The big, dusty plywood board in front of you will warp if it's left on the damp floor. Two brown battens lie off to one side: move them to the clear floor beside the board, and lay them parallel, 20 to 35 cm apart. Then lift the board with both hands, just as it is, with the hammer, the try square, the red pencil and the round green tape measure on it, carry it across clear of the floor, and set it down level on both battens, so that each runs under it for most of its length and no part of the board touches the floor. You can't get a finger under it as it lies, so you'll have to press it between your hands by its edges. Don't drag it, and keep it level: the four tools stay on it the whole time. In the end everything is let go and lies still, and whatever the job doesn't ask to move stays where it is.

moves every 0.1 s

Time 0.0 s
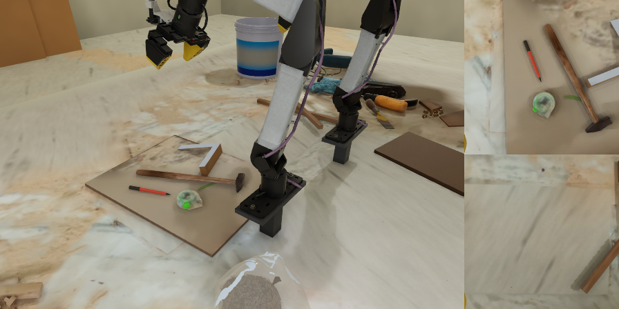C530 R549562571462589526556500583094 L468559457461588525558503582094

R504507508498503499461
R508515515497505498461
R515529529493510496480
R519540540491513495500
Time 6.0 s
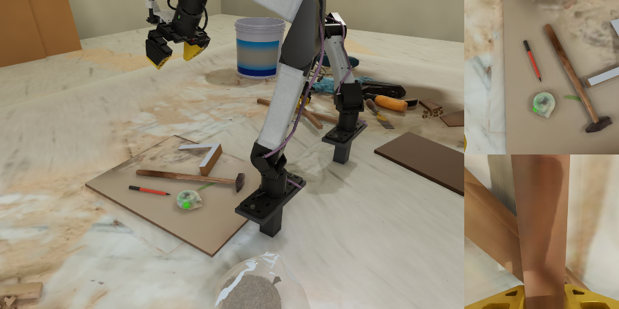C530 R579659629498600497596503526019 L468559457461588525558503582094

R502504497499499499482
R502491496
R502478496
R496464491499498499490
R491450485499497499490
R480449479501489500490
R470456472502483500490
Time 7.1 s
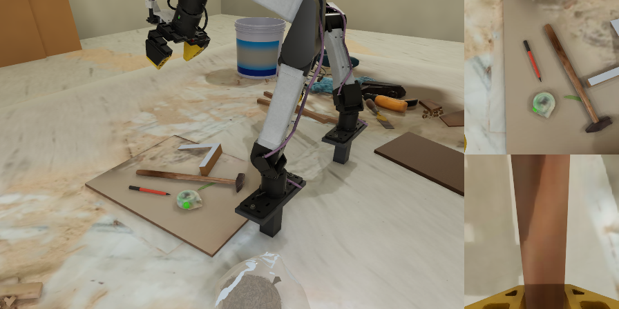C530 R564649608501600491585504552019 L468559457461588525558503582094

R454489468506475503490
R453489468506475503490
R454492469505475504490
R457496469505476504490
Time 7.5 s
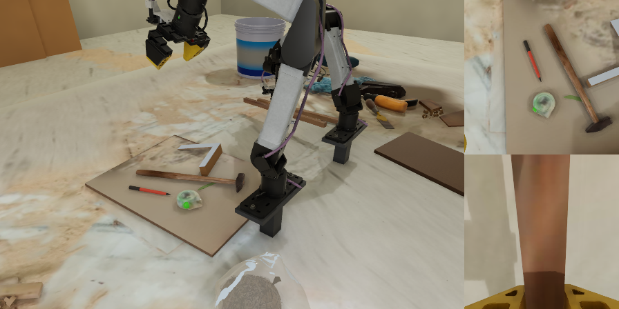C530 R551650595503600493568504573019 L468559457461588525558503582094

R465504476504480503490
R471510482504484503490
R478518492504490503490
R485527495503495503490
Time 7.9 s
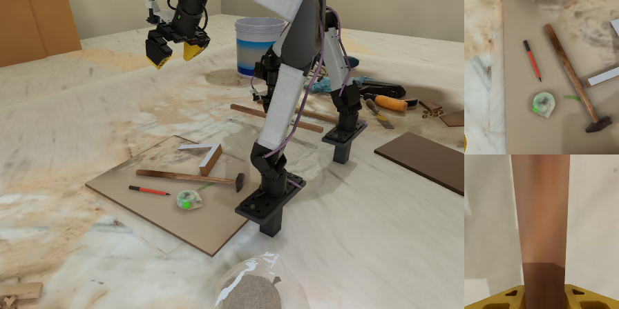C530 R544653588502600495557503582019 L468559457461588525558503582094

R491532498502497501490
R494530499
R493517501
R492506503502499502490
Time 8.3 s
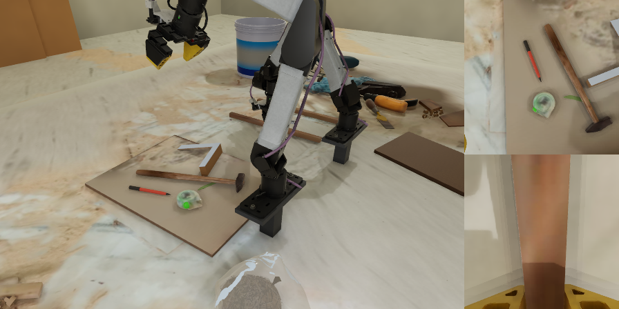C530 R543663587501600496556503583019 L468559457461588525558503582094

R495501500501499501537
R496500499500499501537
R497500498500499500528
R497500497
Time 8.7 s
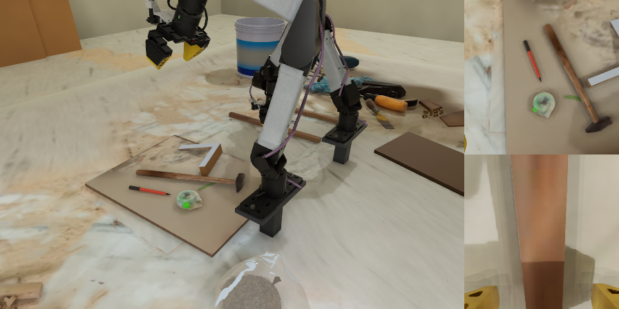C530 R542663588500600497556502583054 L468559457461588525558503582094

R498500497
R498500497
R498500497
R498500497
R498500497
R498500497
R498500498
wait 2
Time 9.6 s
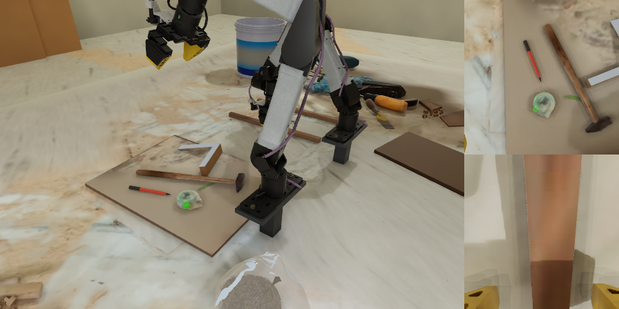C530 R541664587500600497555502584054 L468559457461588525558503582094

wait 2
R500489499
R500477500
R502455504
R502434510
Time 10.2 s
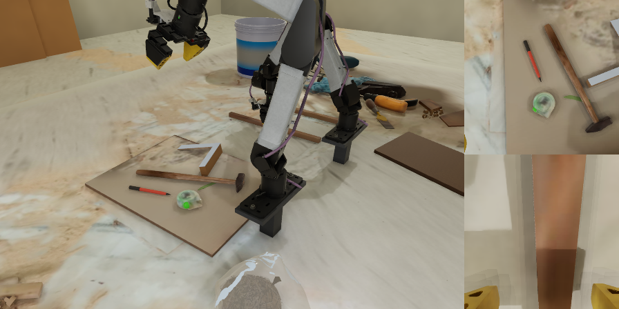C530 R543659586503600494555503584054 L468559457461588525558503582094

R512426526503501503500
R525431535502501502500
R544452543
R553468543
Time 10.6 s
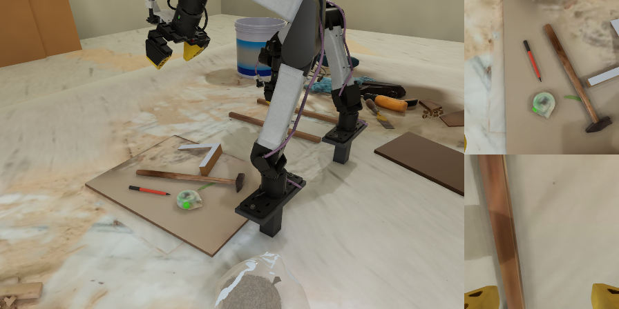C530 R547642597499600498558502582054 L468559457461588525558503582094

R554475544498497499500
R552480546498496499500
R551486546498495499500
R551491546498495499500
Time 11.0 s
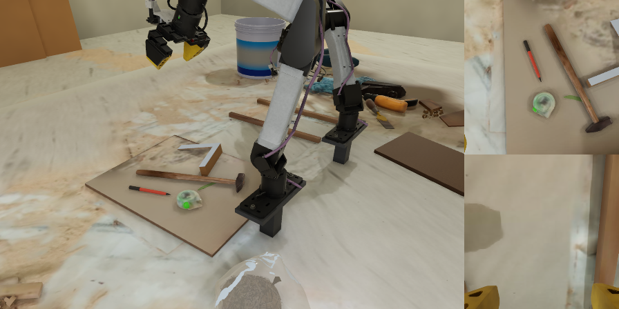C530 R565635617499600499560501580054 L468559457461588525558503582094

R547506541498495499500
R543520537498495499500
R529531522497495499500
R516533511498496500500
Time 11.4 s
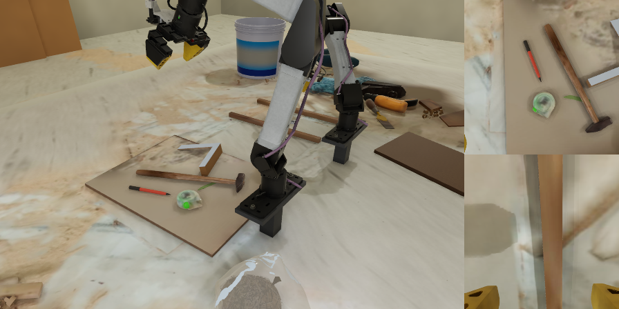C530 R578642627501600495559503581054 L468559457461588525558503582094

R506519506500497500500
R502506507503497501500
R502501506503498501500
R502500504
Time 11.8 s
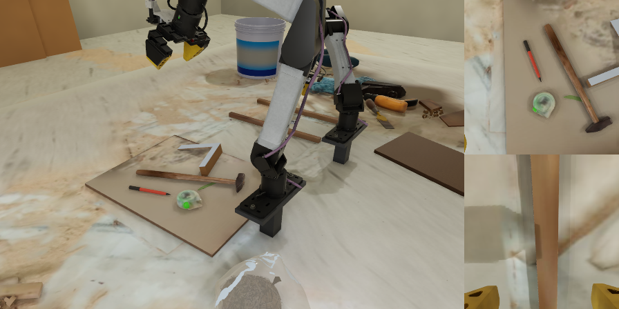C530 R578645629501600496557503582054 L468559457461588525558503582094

R503500502
R503500501
R503500501
R502500500
R503500500
R503500500
R503500500
R502500501
R503499501
R503499501
R503499501
R502499501
R502499501
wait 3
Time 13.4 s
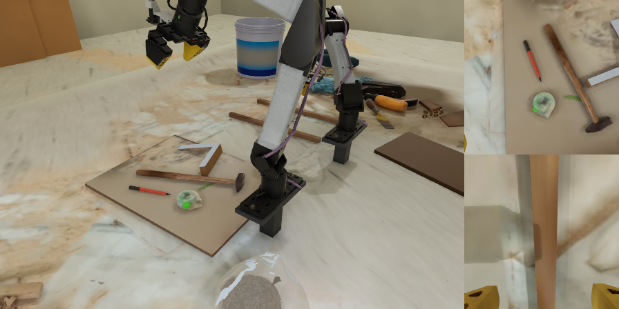C530 R578646629501600496556503583054 L468559457461588525558503582094

R501507500
R501514500
R501525501500501500500
R501533502
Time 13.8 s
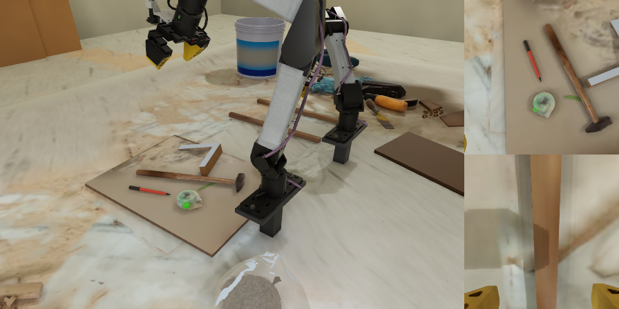C530 R578649629501600497556502583054 L468559457461588525558503582094

R501539502
R501540500
R501533502
R500527504
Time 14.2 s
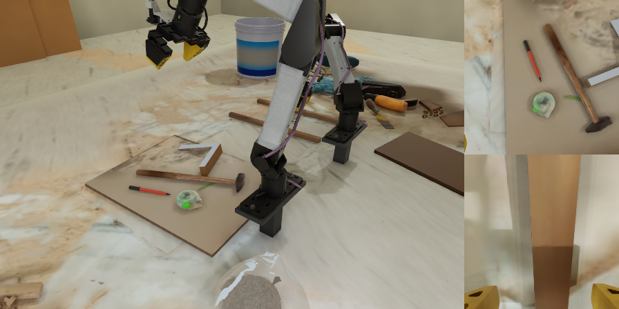C530 R578661628501600495556503583054 L468559457461588525558503582094

R500517505
R501510504
R501506501501501500460
R501504500500501500460
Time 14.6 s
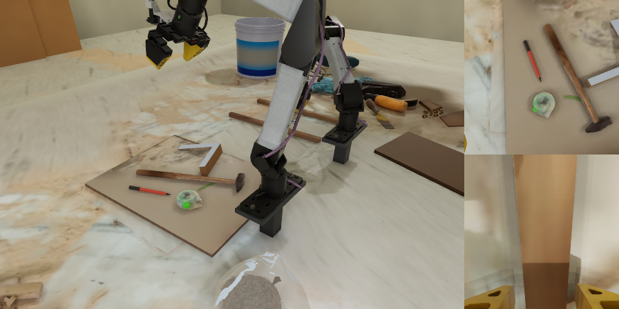C530 R578663629501600497556502583028 L468559457461588525558503582094

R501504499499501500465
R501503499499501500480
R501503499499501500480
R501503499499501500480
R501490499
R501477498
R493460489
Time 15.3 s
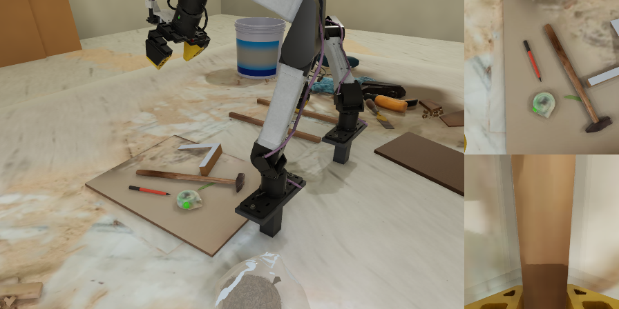C530 R578663628501600496556503583021 L468559457461588525558503582094

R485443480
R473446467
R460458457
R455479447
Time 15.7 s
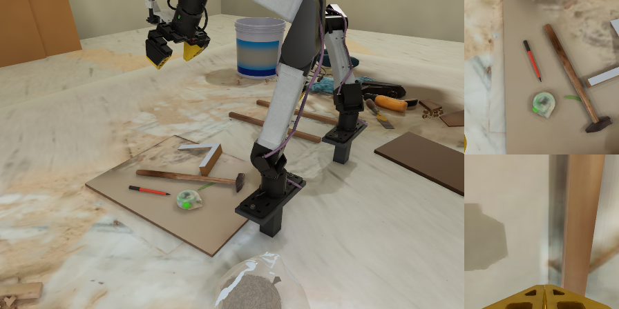C530 R570649617501600496554503584000 L468559457461588525558503582094

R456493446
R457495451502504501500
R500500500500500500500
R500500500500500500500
